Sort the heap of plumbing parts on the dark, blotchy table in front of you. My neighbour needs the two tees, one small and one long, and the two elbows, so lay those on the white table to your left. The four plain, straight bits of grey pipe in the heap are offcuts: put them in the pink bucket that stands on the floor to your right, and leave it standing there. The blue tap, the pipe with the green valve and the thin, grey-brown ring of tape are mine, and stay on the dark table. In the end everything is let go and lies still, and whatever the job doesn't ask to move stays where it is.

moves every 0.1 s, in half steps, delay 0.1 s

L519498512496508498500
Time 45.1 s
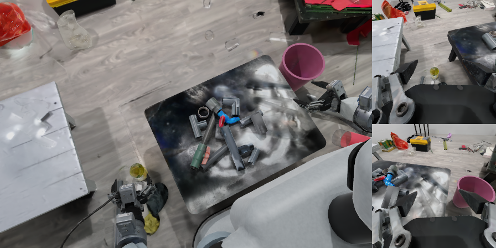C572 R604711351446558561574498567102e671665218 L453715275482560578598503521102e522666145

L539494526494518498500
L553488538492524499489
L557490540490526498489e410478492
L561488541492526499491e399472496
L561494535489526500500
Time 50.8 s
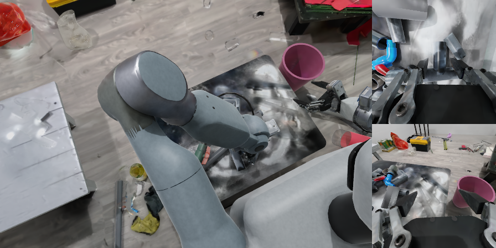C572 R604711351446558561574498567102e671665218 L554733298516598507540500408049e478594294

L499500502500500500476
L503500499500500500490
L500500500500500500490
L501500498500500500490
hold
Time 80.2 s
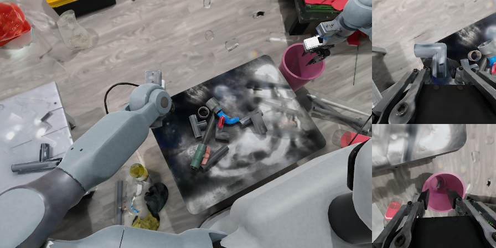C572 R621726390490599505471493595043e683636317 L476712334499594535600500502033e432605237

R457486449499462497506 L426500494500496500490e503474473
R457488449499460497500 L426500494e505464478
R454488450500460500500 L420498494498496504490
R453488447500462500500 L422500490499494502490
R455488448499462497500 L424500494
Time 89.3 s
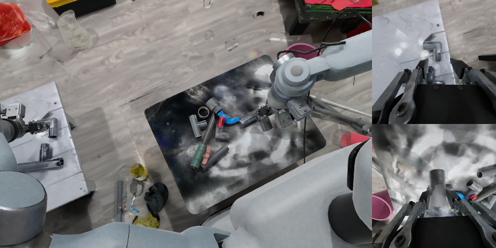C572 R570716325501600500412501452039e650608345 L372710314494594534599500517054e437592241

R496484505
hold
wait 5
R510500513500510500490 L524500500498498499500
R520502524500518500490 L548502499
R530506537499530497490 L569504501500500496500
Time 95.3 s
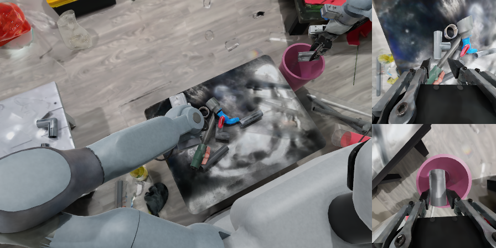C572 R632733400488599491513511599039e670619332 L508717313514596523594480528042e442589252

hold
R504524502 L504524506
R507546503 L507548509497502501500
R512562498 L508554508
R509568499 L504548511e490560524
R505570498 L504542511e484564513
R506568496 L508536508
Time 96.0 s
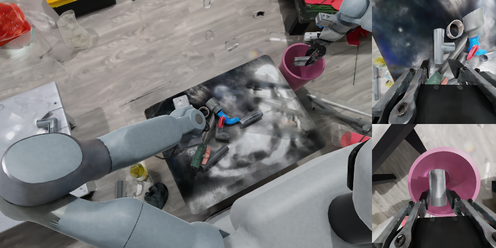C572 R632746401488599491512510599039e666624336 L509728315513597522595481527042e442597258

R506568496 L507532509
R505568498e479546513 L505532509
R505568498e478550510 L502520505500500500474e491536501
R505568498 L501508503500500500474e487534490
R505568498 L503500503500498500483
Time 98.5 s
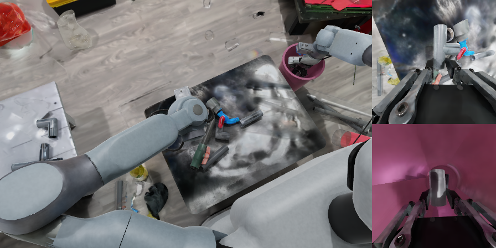C572 R633787401488599491513510599039e649651342 L510717317513597521594481527027e435608249

hold
hold
hold
hold
hold
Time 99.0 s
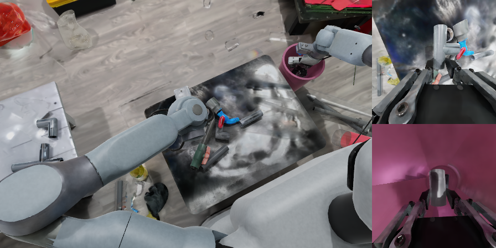C572 R633787401488599491513510599039e648651342 L510716317513597522594481527027e434609248

hold
R500504500
R500510500
R500514500
R500508500
R502508501
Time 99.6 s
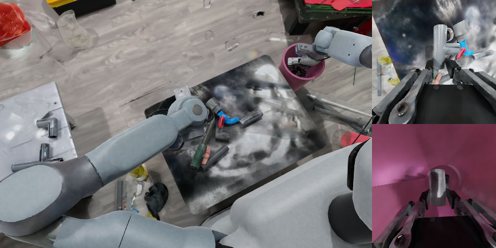C572 R633788401488599491513511599039e647653342 L510716317513597522594481527027e434609248

R500510500
R501512498
R500508500
R502508501
R500510500
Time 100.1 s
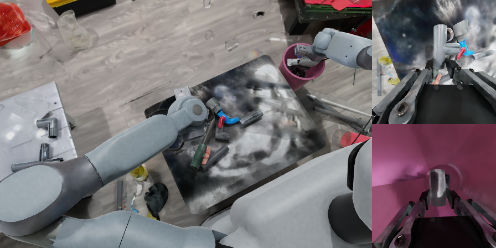C572 R633791401488599491513511599039e645655342 L510716317513597522594481527027e434609248

R501514498
R500508500
R502508501
R502510501
R501514498
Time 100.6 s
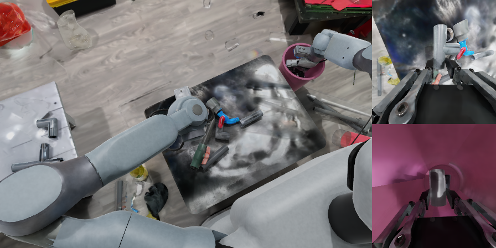C572 R633793401488599491513510599039e644657342 L510716317513597522594481527027e434609248

R500508500
hold
hold
hold
hold
R500500500498500499514 L478500490500498500490
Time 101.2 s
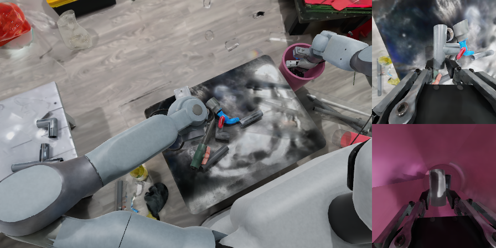C572 R633794401488599491513511599039e642659341 L510716317513597522594481527027e434609247

R500500500498500499510 L456500481
R502500501500500500507 L443498475500496500490
R503500499 L439496474
R503472499 L437498475501496498490e486514416
R502442501 L439498476
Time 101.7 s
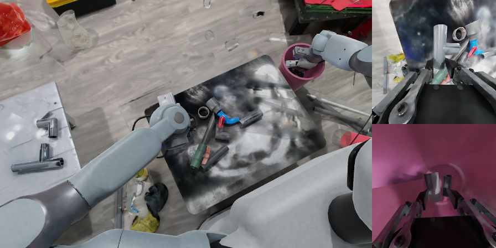C572 R632794401489599490513511599048e643658341 L497716312512597522594482529027e431611233

R498424506 L449498478500496500490
R490424502 L457498484
R491424501 L461498485500496500490
R493448501 L475498492
R493450501 L473498493
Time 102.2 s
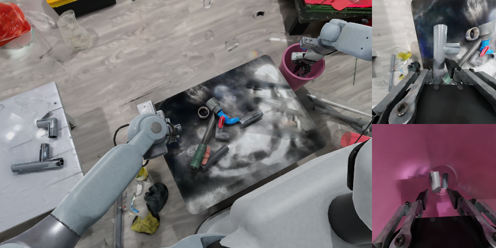C572 R633777401489599491513511599048e655643341 L486716306512597522593482531027e430614217

R497438497e538468484 L464498487
R500424504e544464480 L458498486501496498490
R491446505 L473498493e505492474
R489446504 L471498492e504490476
R496434500 L462498488502498501490
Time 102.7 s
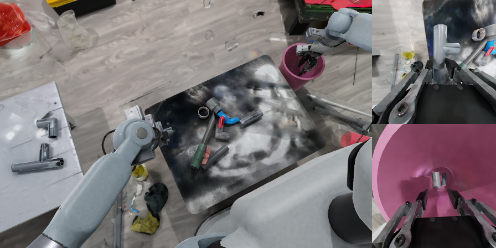C572 R633763401489599490513511599048e662636338 L478716303512597522593481532027e431615209

R498422506 L458498486
R497448503 L473498491
R496450500 L473498493500496500490
R497436497 L465498489e506494476
R495424502 L456500485
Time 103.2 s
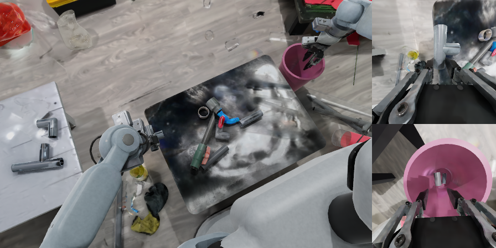C572 R633748400489599490513512599048e668629334 L470715300512597523592481534027e432615201

R495448502e520492485 L469498491
R487452490502496501500e522494479 L462498486499496502490
R475446476501494503500 L455498483
R472446479501494503500 L453498484e514436497
R465456474501492503500 L441496479499494502490e518434499
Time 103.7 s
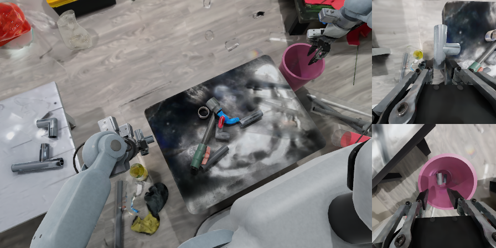C572 R630734398489599490510511599048e674625329 L461715296512597523592481534027e435605198

R459462463502488501500 L434496476500494500490
R453472453504486502500 L425498472499494502490
R447478451503486503500 L427498473499494502490e519444502
R450486448501486503500 L428496471e519446506
R450486450502486501500 L426498470499494502490
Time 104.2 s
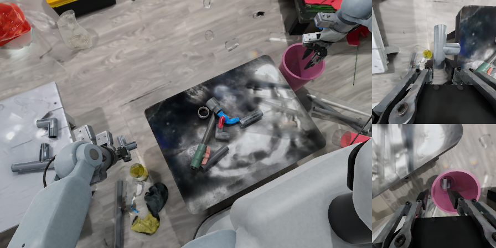C572 R620727387488599491500509600048e678623324 L446715290511597523591481537027e439592197

R452488451504486502500 L427498473500492500490
R450488450503486503500 L429496474e514462513
R452490451501486503500 L427496473e514456523
R450488450502486501500 L426498470499494502490
R452488451504486502500 L428500469497492501490
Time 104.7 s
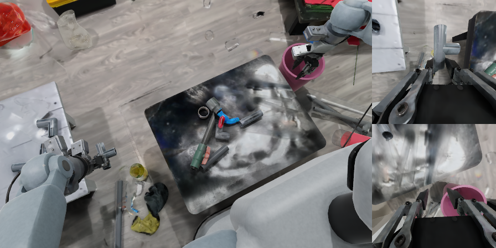C572 R607725374488599491488507599048e680623322 L429714283510597524590480540027e442584198

R450488450503486503500 L428496471e507474525
R452490451501486503500 L428496475502496501490e508468536
R452488451501486503500 L425500468499494502490
R450488450502486501500 L427500466497494501490
R448488449502484501500 L428498471e499488532
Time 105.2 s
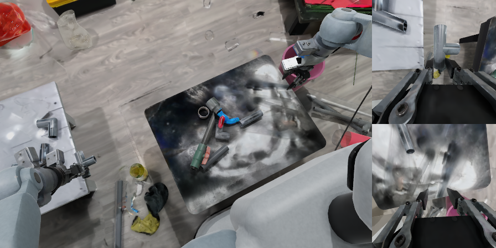C572 R596723361487599491476505597048e680623322 L412714276510597524588481543027e443580203

R448490449503484503500 L429498472501496503490e501484544
R452490451503486503500e487494514 L426498466498494504490
R453490447501486503500 L427500466
R452490449502486501500 L428498471500496500490e490504537
R459490454503486499500e459432535 L429496474500494500490e493502547
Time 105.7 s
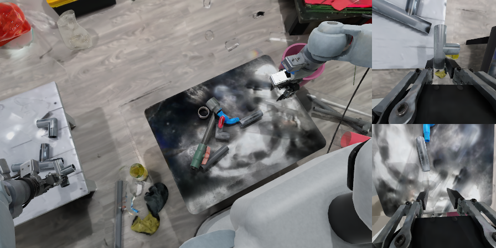C572 R582720347485598491464503593048e676619327 L396713270509597525587480545027e442580209

R466490457503486499500 L423496467497494503490
R473494467500490500500 L427498468
R481496474501492498500 L428496471e486520533
R484498482503494499500e474470515 L429496474501496503490e486524542
R486496483502494501500 L424500469498494504490
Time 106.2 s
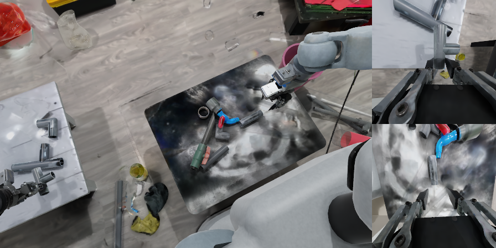C572 R574719338485598491455501589048e667608333 L379713263508597525585480548027e438585217

R484496482500494500500 L428510469
R482496481e475474513 L431518473
R491498492 L449538482499498502490
L467554490e481556529
L487560499e486548527
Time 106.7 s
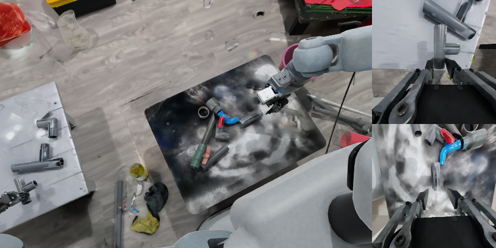C572 R570718334485598491452501588048e663603336 L365719257507597524584481551027e433596222

Re482462501 L493558495
Re477454503 L497544501
R506498507 L498532499
L497514503502498501524
Re489480500 L497504503502498501524
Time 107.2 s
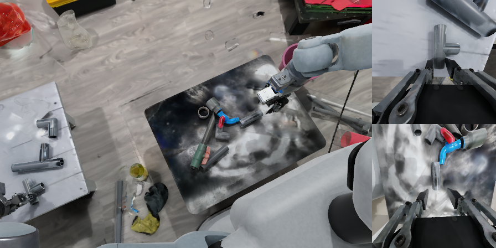C572 R570718334486599491452501588048e661599336 L364731256507597524584481551029e431605225

Re489480500 L497498503502500501518
L497498503500500500505
Le500500511
hold
hold
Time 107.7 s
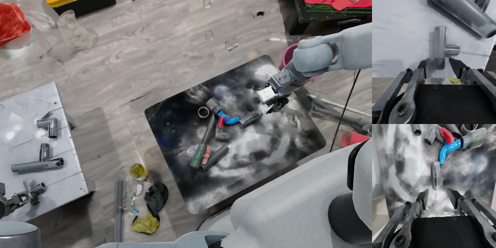C572 R570718334486599491452501588048e660597336 L364731256507597524584481551049e431606226

hold
hold
L499476493
L497454488
Re480468500 L494440489
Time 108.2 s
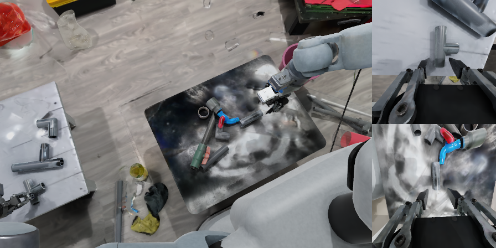C572 R570718334485599491452501588048e659596336 L363728255507597524584482551049e431604225

Re474458500 L498442490
R505500504 L497450492
L499460493
Re472462499 L500478496
Re464450498 L500482496e504488515
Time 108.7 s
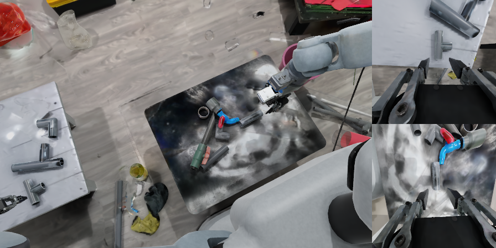C572 R570718334485598490452501588048e656592336 L362716252506597524584482551049e433596223

R505500504 L500482496e505486518
L498482490
Re468460497 L499484493
Re460452496 L498484499
R505500504 L500486500
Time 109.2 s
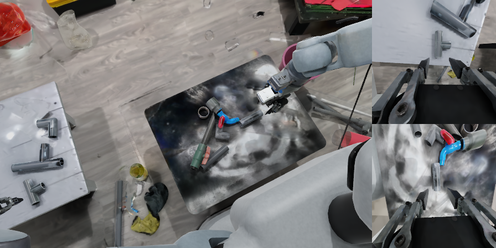C572 R570718334485598491452501588048e651585336 L362712251507597524584482551049e434594225

L501488498
Re469466495 L501488498e504492517
Re463460495 L501490498e504494521
R503500503 L501496494
L502502496
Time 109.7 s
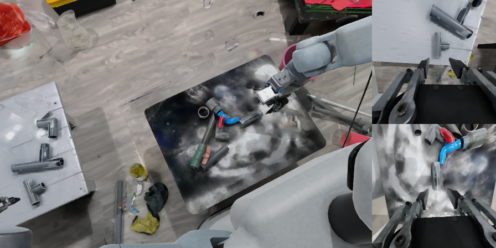C572 R570718334486599491452501588048e646580335 L362709251506597524584482551049e435592227

hold
hold
hold
hold
hold
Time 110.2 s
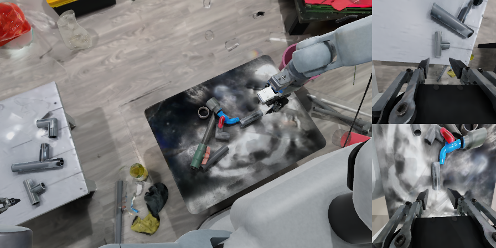C572 R570718334486599491452501588048e645579335 L362709251507597524584482551049e435592227

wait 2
R496524498
R492548494
R491554490
R493550491
R494542493e462514523
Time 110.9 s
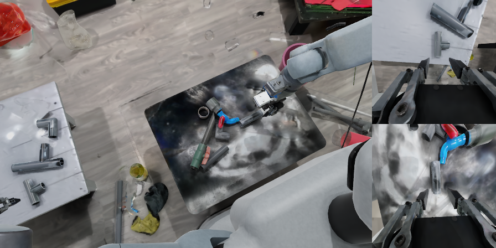C572 R569726334485599491452501588048e640583340 L362709251507597524584482551049e435592227

R494538493e462510518
R500536496
R500536496
R498522495500498500466
R497508497500498500466
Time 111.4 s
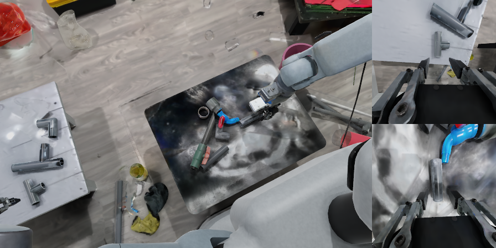C572 R568735333486599491452501588043e634588344 L362709251507597524584482551049e435592227

R498500499500500500476
R499500497500500500490
R499500497499500502490
R498500499500500500490
Re494496499
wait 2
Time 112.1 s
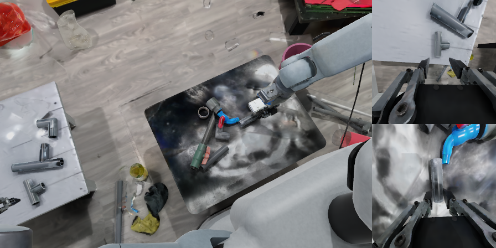C572 R567735333485599491452501588025e633588344 L362709251507597524584482551049e435592227

hold
R502484501
R502470501
R500446500
R500432500
R498428504
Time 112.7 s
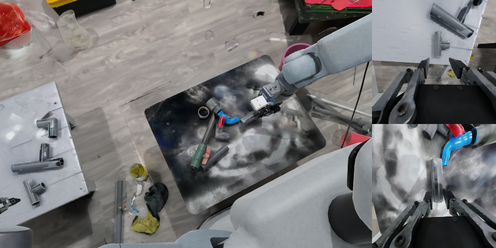C572 R568728332486599491452501588025e635583341 L362709251507597524584482551049e435592227

R498430504e516444459
R499458502e505462474
R501486503
hold
hold
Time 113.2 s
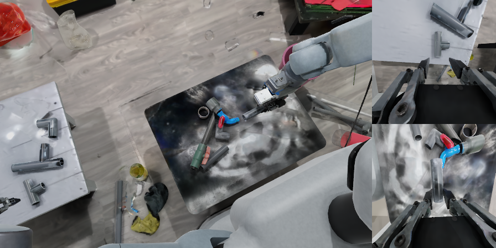C572 R567717333485599492452500588025e639575335 L362709251507597524584482551049e435591227

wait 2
R516502518500504500490 L523500508500508500500
R534504537503508499490 L544502515499516502500
R545506552503514497490 L559502521499520502500
R547504553503514499490 L569504521500522500500
R548504556503514499490 L572504520500524500500
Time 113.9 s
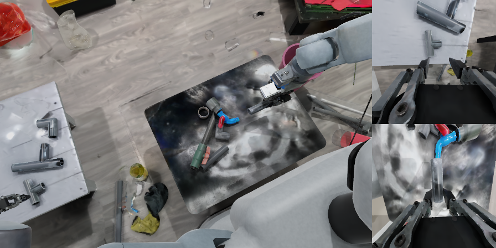C572 R574718340486599493457500590025e643575333 L371710254508597523590483541049e438585228

R549506554503514497490e521498487 L571504522497524501500
R548506556505514498490 L569504521497522501500
R549506554503514497490 L571504522500524500500e519468491
R549504554503514497490 L570506519500524500500e519470486
R548504556503514497490 L570504530502522501500
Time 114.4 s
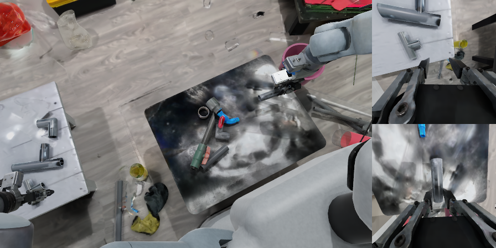C572 R587720353488599498468498595025e649575330 L388711259512597519597484520049e444576230

R548504556503514497490 L571502528501524503500
R550506556503514497490 L571502526499524502500
R551506554503514497490e529518493 L570504524500522500500
R551506554503514497490e533522495 L570504526502524501500e517478496
R548504556503514497490 L570504524499524502500e516480494
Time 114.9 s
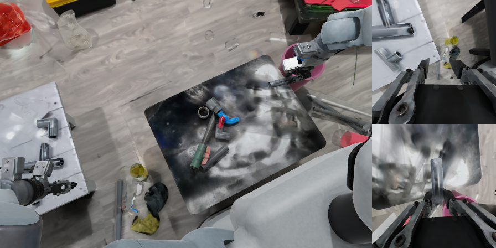C572 R599721366490599501479497598025e654578329 L405712266514598517599486499049e449569233

R550504556503514497490 L571500528502524501500
R551506554503514497490 L571500528502524501500
R551508553503514497490e524526500 L568504525501524503500
R552508551502514496490e526528500 L570504526501524503500
R550508552502514496490 L570502524500524500500
